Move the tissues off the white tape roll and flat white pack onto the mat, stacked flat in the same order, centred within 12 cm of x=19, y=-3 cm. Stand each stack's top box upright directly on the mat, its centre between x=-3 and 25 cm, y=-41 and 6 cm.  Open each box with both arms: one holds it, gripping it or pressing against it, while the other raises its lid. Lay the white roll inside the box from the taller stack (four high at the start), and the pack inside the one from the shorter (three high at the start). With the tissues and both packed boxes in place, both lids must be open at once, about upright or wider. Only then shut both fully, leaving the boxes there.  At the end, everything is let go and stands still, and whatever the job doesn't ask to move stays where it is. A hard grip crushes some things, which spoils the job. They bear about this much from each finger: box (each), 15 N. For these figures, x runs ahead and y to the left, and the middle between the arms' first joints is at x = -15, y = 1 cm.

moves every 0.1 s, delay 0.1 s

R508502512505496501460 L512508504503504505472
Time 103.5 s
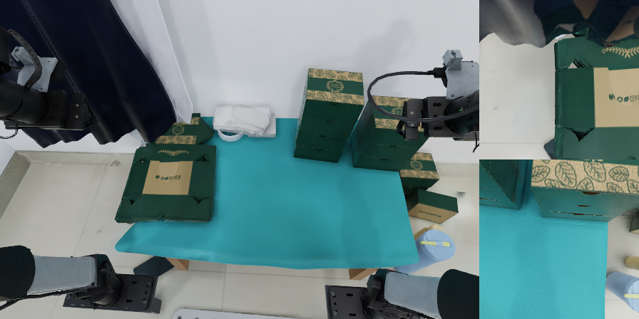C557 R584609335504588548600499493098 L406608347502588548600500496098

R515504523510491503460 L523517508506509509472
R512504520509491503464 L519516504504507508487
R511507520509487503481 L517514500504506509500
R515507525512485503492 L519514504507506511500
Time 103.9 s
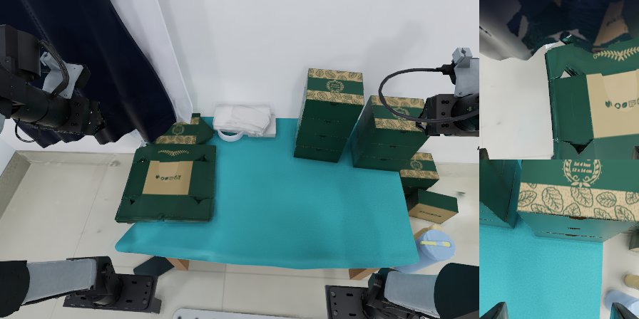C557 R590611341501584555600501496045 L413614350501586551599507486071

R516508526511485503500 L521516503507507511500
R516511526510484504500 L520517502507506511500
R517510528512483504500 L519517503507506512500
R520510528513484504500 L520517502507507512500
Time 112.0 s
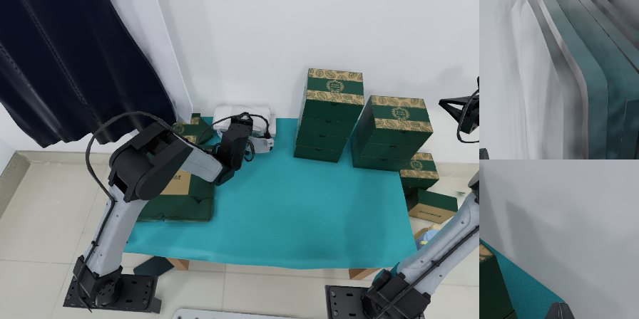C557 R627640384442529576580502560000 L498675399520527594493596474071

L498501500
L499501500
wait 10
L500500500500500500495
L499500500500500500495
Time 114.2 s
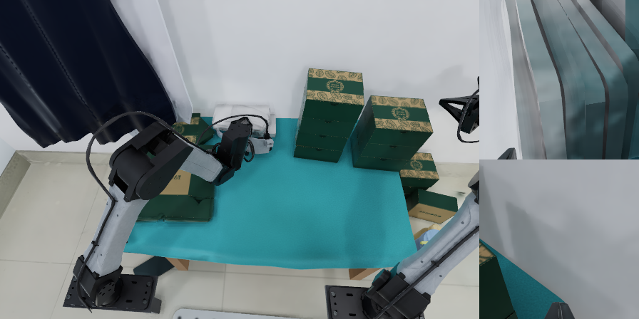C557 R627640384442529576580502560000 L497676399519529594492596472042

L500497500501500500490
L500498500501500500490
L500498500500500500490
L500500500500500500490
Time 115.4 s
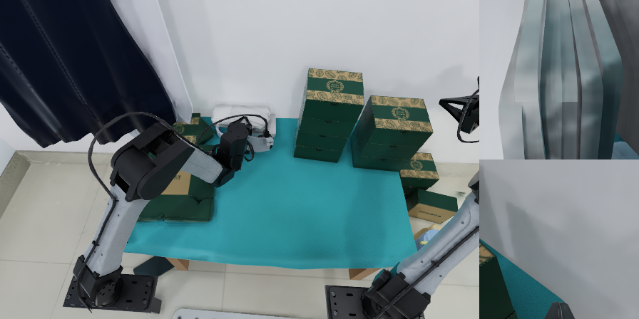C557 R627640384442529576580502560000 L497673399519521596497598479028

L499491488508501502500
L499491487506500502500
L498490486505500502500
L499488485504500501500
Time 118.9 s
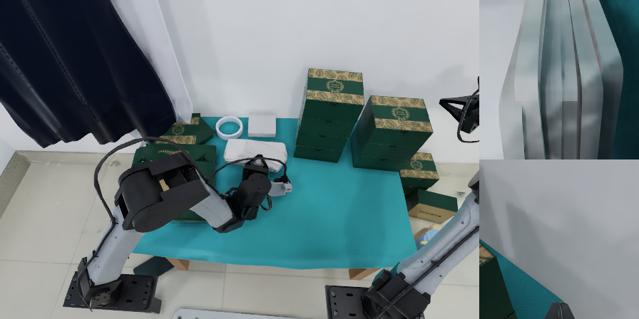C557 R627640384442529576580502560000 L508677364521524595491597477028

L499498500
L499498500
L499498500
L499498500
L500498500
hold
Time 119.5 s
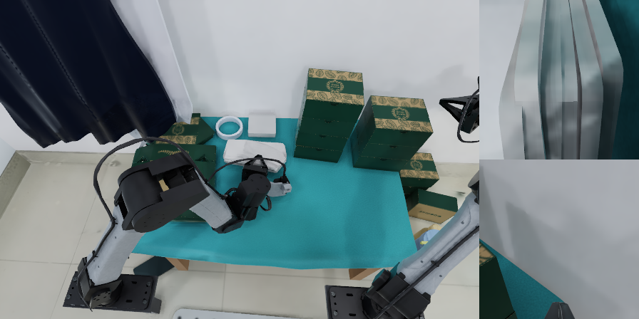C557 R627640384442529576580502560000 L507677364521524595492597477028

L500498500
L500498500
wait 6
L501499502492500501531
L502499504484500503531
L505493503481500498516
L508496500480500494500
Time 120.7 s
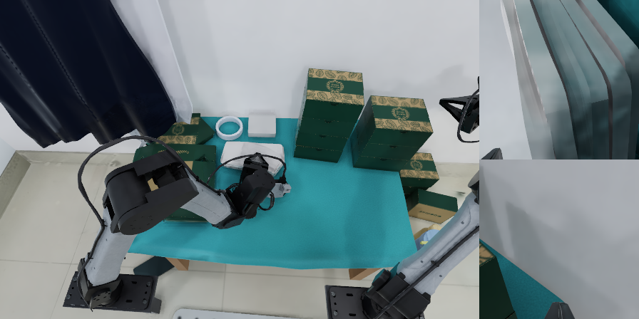C557 R627640384442529576580502560000 L505678363517537591480592466058

L508495496484499492500
L509494492489499490500
L510493494494499490500
L509492495497500491500
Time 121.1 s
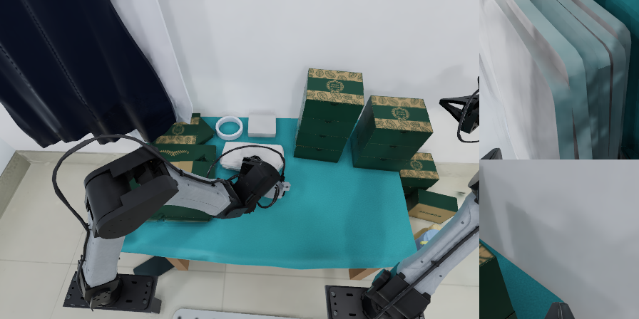C557 R627640384442529576580502560000 L504679360514553584479584451058

L508492493498500492500
L507493491498500494500
L504497490498500495500
L502500491498500496500
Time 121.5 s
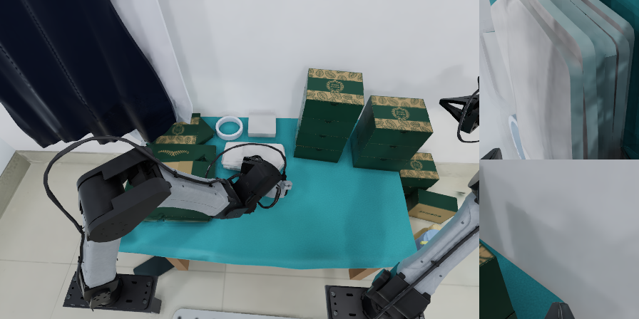C557 R627640384442529576580502560000 L505675358517552584483585450058

L499501491498500497500
L499502492
L500502495
L500503497
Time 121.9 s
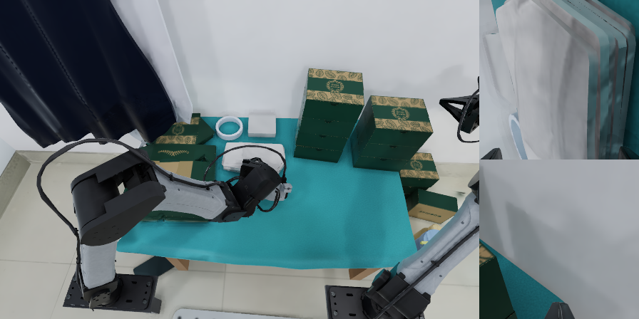C557 R627640384442529576580502560000 L505674355518552583484585450058

L500503499
L500504499
L500503499
L501503499
L500503499
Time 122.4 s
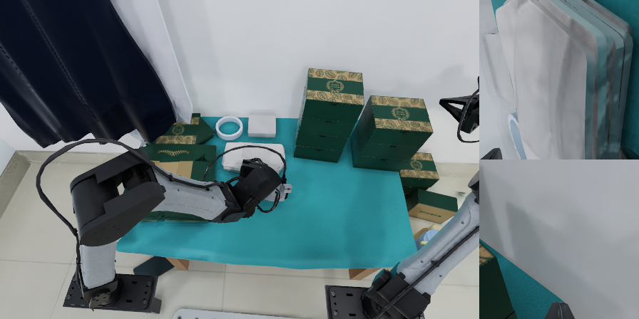C557 R627640384442529576580502560000 L505675355518553583484585450058

L501503499
L501503499
L501502499
L501502499
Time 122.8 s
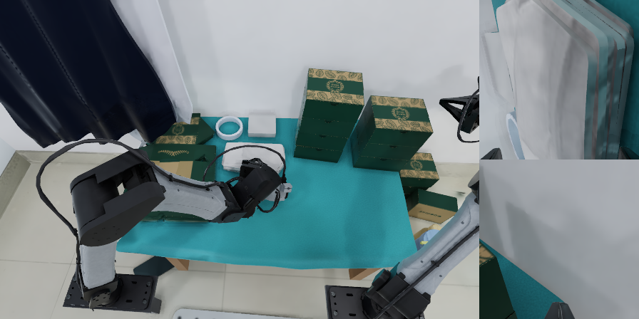C557 R627640384442529576580502560000 L505675355518553583486585449058

L501502500
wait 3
R494503505 L499489496500500501538
R488505509 L498476492500500501538
R483509510 L510461492505506496517
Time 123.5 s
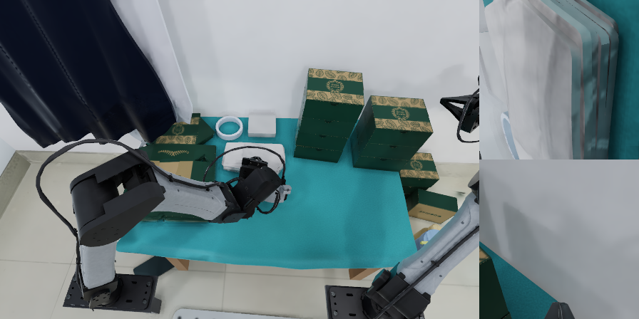C557 R628639385443529577580498560000 L504675354517555582483583447087

R476513511495499505500 L523453495509513490500
R475515509494499506500 L531459497511517491500
R478516507495500505500 L533471496510520496500
R484514503495501505500 L525485496507516501500
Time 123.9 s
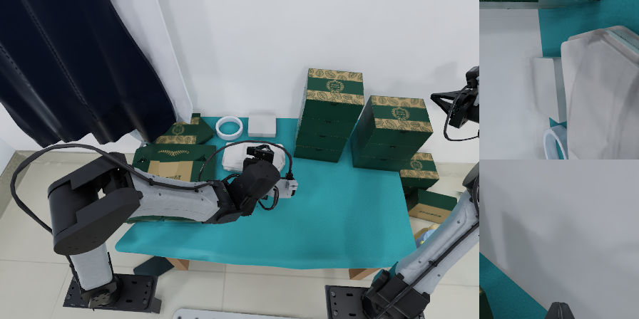C557 R623640389442528577579496561000 L512661353532544584490590457095

R484512500494501505500 L529489496507516502500
R484510499495501504500 L536489498508517499500
R484510498496500503500 L537490500508516499500
R484510497496500503500 L542495501508517500500
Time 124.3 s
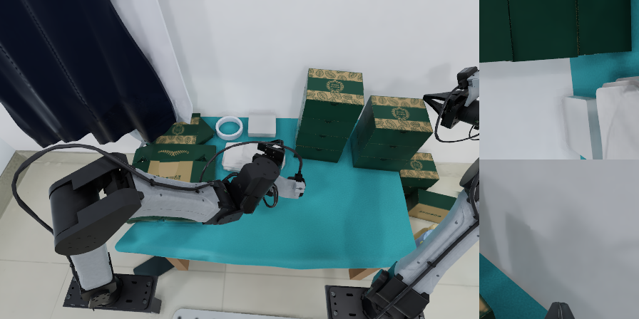C557 R619642390442528576579498561000 L520655352546535581488593466095

R484511495496500503500 L547494502509517499500
R485511494496501503500 L548493503509517498500
R484510493496501503500 L548493503509517498500
R483510493496501503500 L549493503509517497500
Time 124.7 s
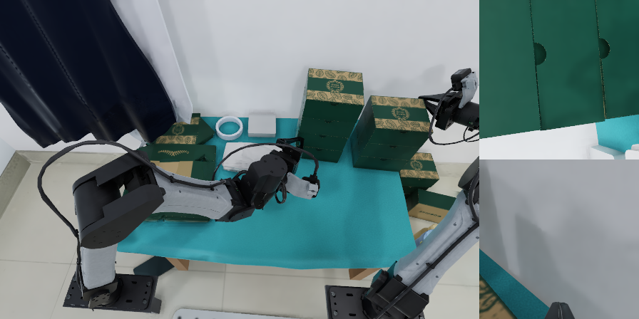C557 R616642389442528576579498561000 L533653352560527575487596476095

R484510492496500503500 L548493504509516497500
R484511492495500503500 L547494503509516497500
R485511492496500503500 L544494503508516497500
R485511493496500502500 L540495503508514498500
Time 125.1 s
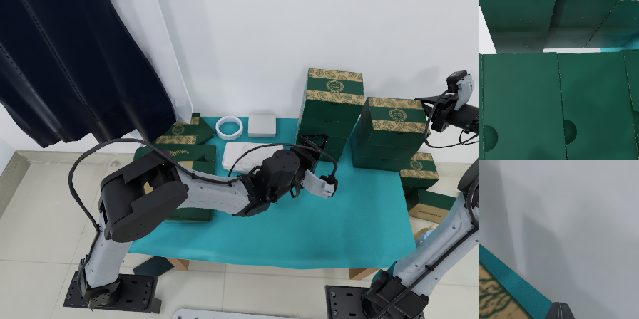C557 R613642387441528576579498561000 L546650353571519568489598484095

R486510494496500502500 L533496503507512498500
R487510494497500502500 L527496504507510498500
R488511494497501502500 L522497504506508498500
R488511494496501503500 L518498506505507498500
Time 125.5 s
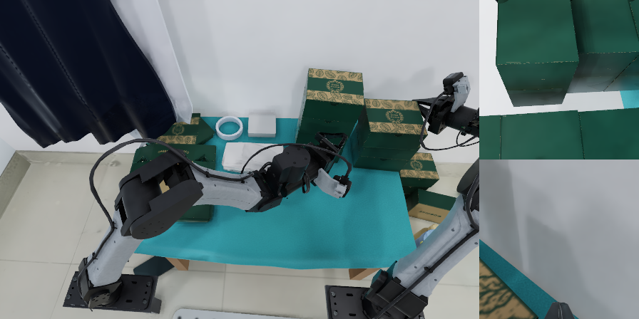C557 R611643386442528576579498561000 L557648352581512558491599491095

R489511495496500503500 L514499507504506499500
R490511496496500503500 L512500507504505499500
R490511495496500503500 L511500508504504499500
R490510495497500502500 L512501508504503499500
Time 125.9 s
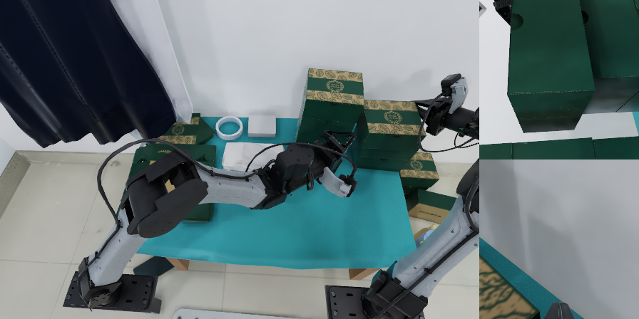C557 R609643385442528576579499561000 L561646351584509553493600494095

R489509495497500502500 L511502509504503499500
R490509496497500502500 L508503509504502499500
R492510497497500502500 L505503509503501500500
R493510497497500502500 L503504509
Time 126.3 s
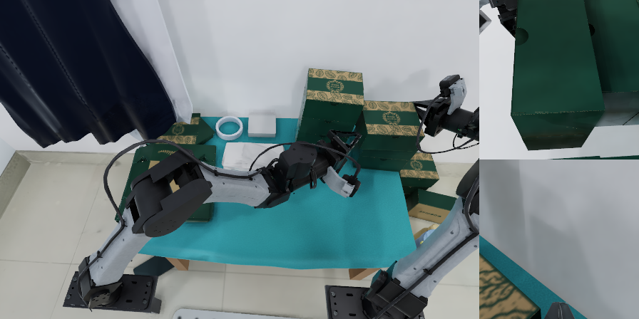C557 R608643385442528576579498561000 L564646351586507550494600496095

R493511497496500503500 L503503509
R493511497496500503500 L502504509
R494509498497500502500 L502504510
R497506499 L501505508
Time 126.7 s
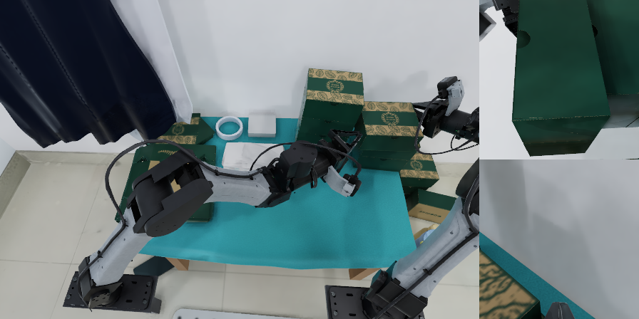C557 R607644384441528576579500561000 L564645351586507550494600496095

R499503499 L500503505
hold
L501498500
L501498500
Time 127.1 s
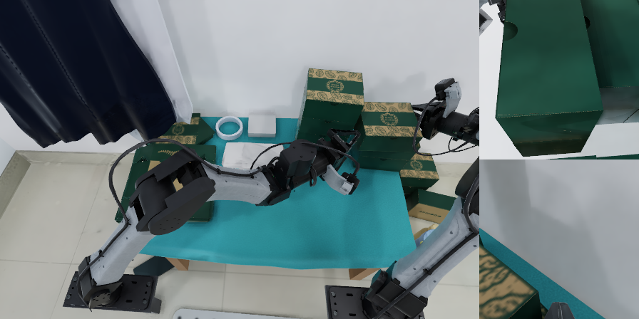C557 R606646384441529575579502561000 L564647353586507550493600498095

hold
hold
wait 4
R507498500 L501501497500496500500
R514496500 L502502494500491500500
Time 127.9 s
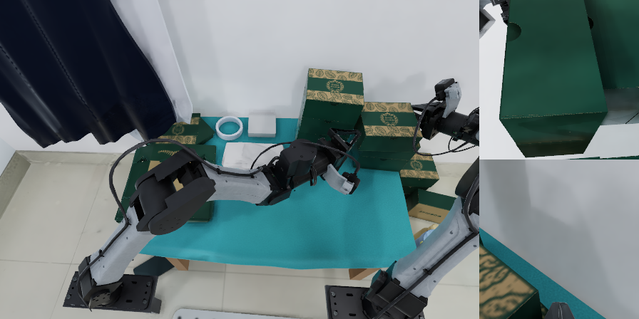C557 R606646384441529575579502561000 L564647353586506550494600498095

R523490494 L510502501500492500500
R533483491503500498500 L518501507500494500500
R530489494505500497500 L514501507499496500500
R527493494506499497500 L510502507499497500500
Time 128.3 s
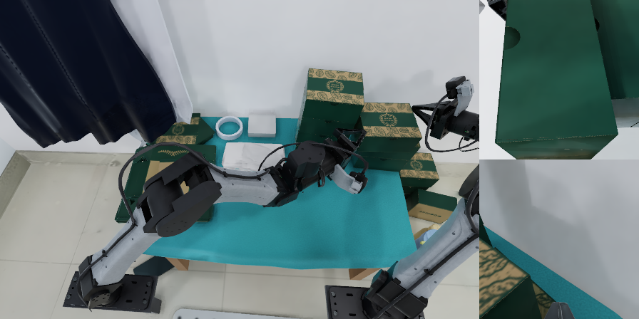C557 R611642380441531575580505560000 L568646355584505555495600498095

R522497493503498499500 L509502506
R521496493503498499500 L509502506
R523495494505498498500 L507502504
R519497497505498498500 L505502502
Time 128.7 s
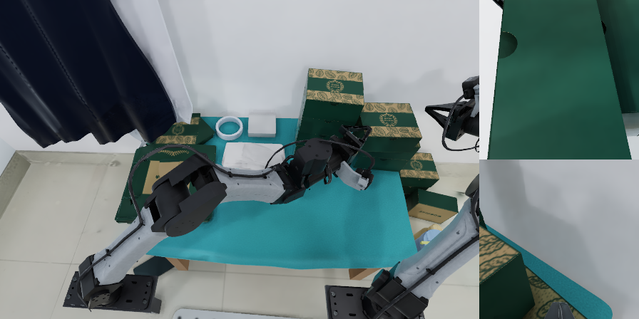C557 R616639377441531575580506560000 L572646357583505555495600499095

R514500501505498498500 L506502503
R509503503504499499500 L507502504
R508504503503499500500 L507503504
R507504503 L506503504
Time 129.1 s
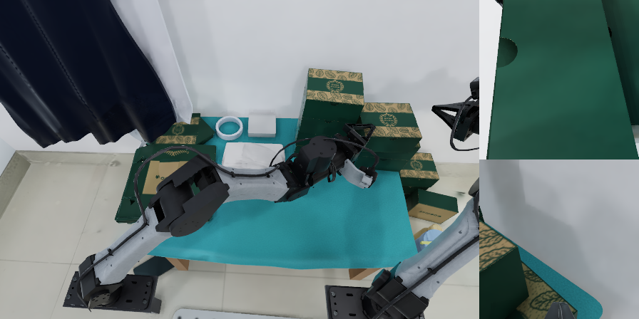C557 R618637376441531575579502561000 L574646358583505555495600499095

R507504503 L506502504
R506504502 L506501505
R504502501 L504501505
R502499501 L502502503
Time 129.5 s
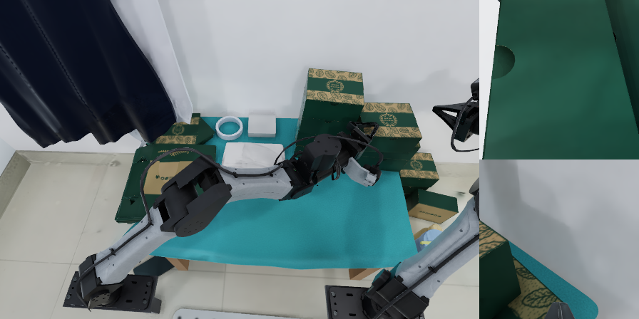C557 R620639376441530575579501562000 L577646359583505555495600499095

L500503502
L499504502
L499504502
L499504502
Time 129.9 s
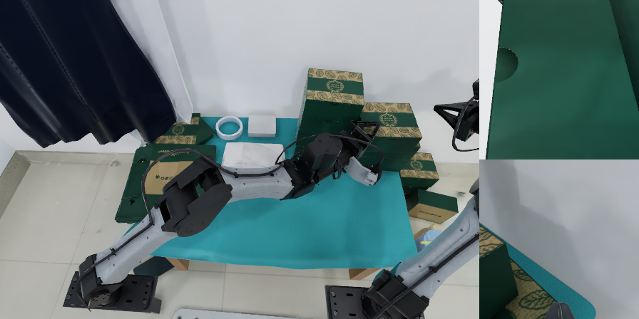C557 R620638376441529575579501562000 L577646359583505555495600499095

L499503501
L499502502
hold
hold
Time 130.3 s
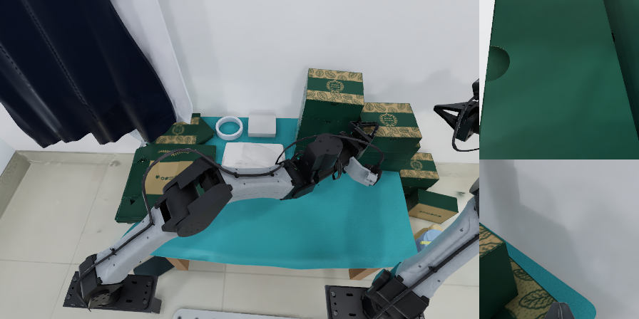C557 R620638377441529575579501562000 L577646359583506556494600498095

hold
hold
hold
L500499500500500500495
L500499500500500500495
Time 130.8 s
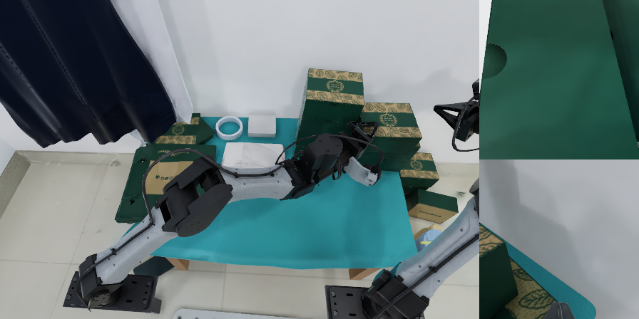C557 R620638377441529575579501562000 L577647360582506556494600497094

L500499500500500500495
L500499499500500500495
L500499499500500500495
L500499499500500500495
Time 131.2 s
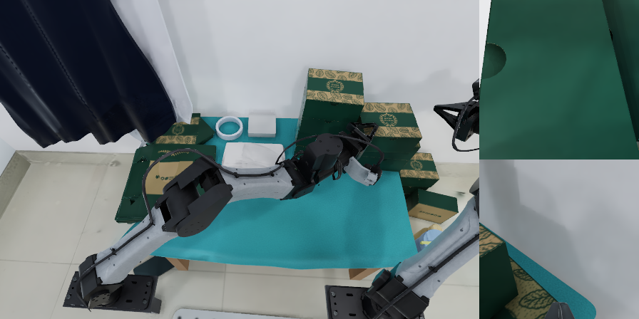C557 R620638377441529575579501562000 L577647360582506556494600497087

L500499499500500500495
L500499499500500500495
L500499499500500500495
L500499499500500500495
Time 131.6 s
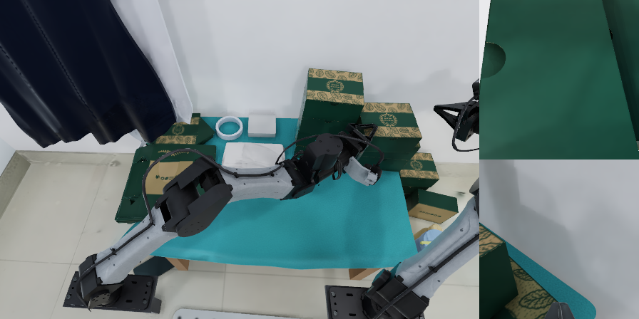C557 R620638377441529575579501562000 L577647360582506556494600497080

L500499499500500500495
L500499499500500500495
L500499499500500500495
L500499499500500500495
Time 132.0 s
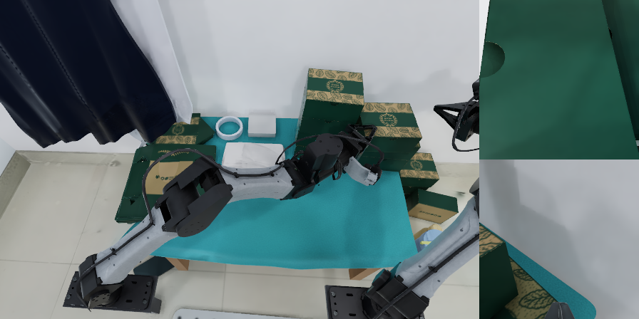C557 R620638377441529575579501562000 L577647360582507557494600497073

L500499499500500500495
L501499499500501500495
L501499499500501500495
hold
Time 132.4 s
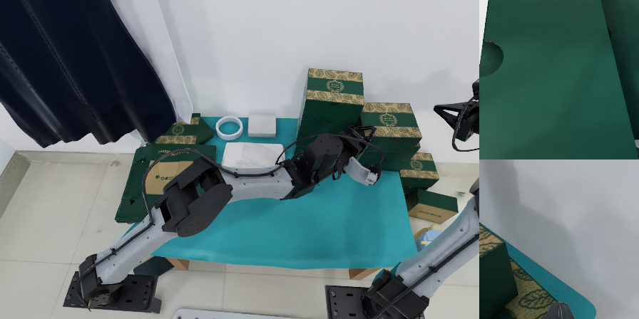C557 R620638377441529575579501562000 L577647360582507557494600497065

hold
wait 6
L500500500500500500495
L500500500500500500495
L500500500500500500495
